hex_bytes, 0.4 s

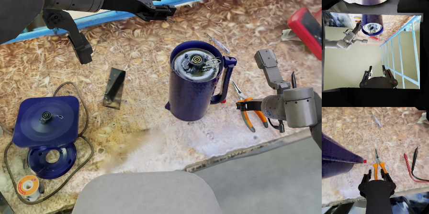R 269 749 471, -13 83 55, 98 0 22, 37. L 14 383 454, 76 47 44, -50 1 87, 39. Camera 803, 2 85 52, 100 -3 0

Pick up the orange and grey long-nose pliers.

7557F28ED7D572683182C80080080080080080079C
